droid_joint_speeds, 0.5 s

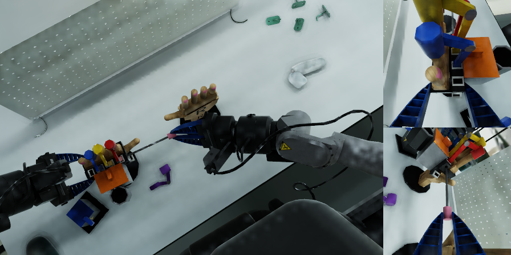R joints 1 -45 31 -116 104 -19 -17, 349 -46 154, 54 76 -36, 62 -7 78, 15. L joints -46 63 -50 -68 -55 -70 11, 392 193 149, -5 -73 -68, -99 10 -3, 54. Camera 189 9 1055, 17 -10 -98, -53 -85 0

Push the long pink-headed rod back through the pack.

[0.01, 0.09, -0.04, 0.00, 0.10, -0.07, 0.03, 1.00, 0.00, 0.00, 0.00, -0.01, 0.00, 0.00, 0.00, 0.56]
